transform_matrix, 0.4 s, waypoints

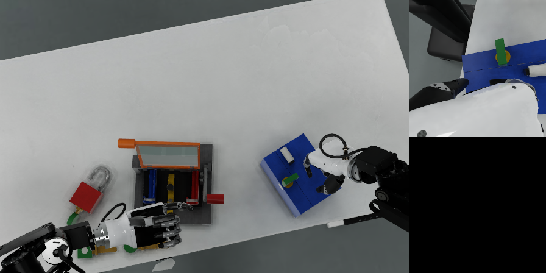R 297 -270 129, -32 33 -89, 94 18 -28, 29, tips -19 116 201, -19 170 220, -32 110 174, -53 115 167, -72 125 156. L 286 38 276, 2 -74 67, 21 -66 -73, 50, tips 29 106 190, 32 190 199, 39 126 148, 60 131 142, 81 134 135. Camera 170 16 1276, 25 -6 -97, -24 -97 0
right matrix: -0.069 0.944 -0.324 0.297 0.927 0.181 0.330 -0.270 0.369 -0.277 -0.887 0.129; gripper: 0.029; thumb: -0.019 0.116 0.201; index: -0.019 0.170 0.220; middle: -0.032 0.110 0.174; ring: -0.053 0.115 0.167; little: -0.072 0.125 0.156
left matrix: -0.978 0.208 0.022 0.286 -0.156 -0.656 -0.738 0.038 -0.139 -0.725 0.674 0.276; gripper: 0.050; thumb: 0.029 0.106 0.190; index: 0.032 0.190 0.199; middle: 0.039 0.126 0.148; ring: 0.060 0.131 0.142; little: 0.081 0.134 0.135

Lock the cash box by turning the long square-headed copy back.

right matrix: -0.255 0.936 -0.244 0.330 0.952 0.287 0.104 -0.232 0.168 -0.205 -0.964 0.154; gripper: 0.035
left matrix: -0.978 0.207 0.023 0.286 -0.156 -0.656 -0.739 0.038 -0.138 -0.726 0.674 0.276; gripper: 0.056; thumb: 0.029 0.107 0.190
